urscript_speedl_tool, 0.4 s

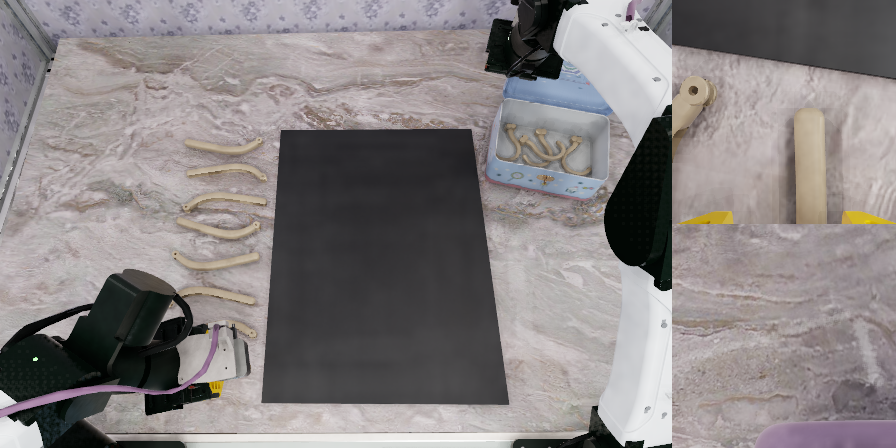R 258 576 554, 15 85 51, 96 -1 -27, 4. L -177 662 123, 43 88 17, 17 11 -98, 33. Camera 704, -2 90 44, 100 2 0

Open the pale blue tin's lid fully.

speedl(in_tool([0.006, -0.001, -0.001, 0.00, 0.01, 0.00]), a=5) # right
rq_move(255) # right
speedl(in_tool([0.000, -0.001, 0.000, 0.00, 0.00, 0.00]), a=5) # left
rq_move(165) # left
